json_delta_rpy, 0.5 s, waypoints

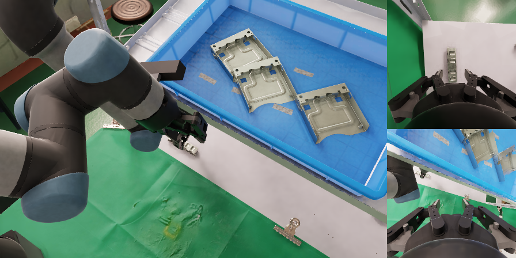R 462 -282 301, 44 -12 -89, 51 -78 36, 59. L 597 -79 -66, -1 13 -99, 95 32 3, 60. Camera 249 -602 846, 35 48 -80, 81 -58 0

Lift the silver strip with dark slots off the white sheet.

{"right": {"position": {"x": 3.4, "y": -1.5, "z": -4.1}, "rotation": {"roll": -0.6, "pitch": -0.4, "yaw": 2.3}}, "left": {"position": {"x": -0.9, "y": -4.0, "z": -1.2}, "rotation": {"roll": -1.9, "pitch": 1.4, "yaw": 2.3}}}
